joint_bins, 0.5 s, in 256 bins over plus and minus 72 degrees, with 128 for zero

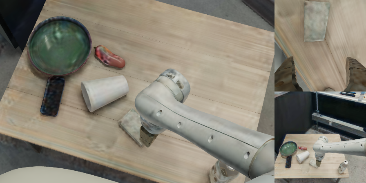R joints -13 38 62 100 -35 62 -2, 457 -24 106, -1 0 -100, 90 -44 0, 92. Camera 128 -57 1289, 34 9 -94, 26 -96 0

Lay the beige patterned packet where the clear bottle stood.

138 134 126 127 120 125 145 146
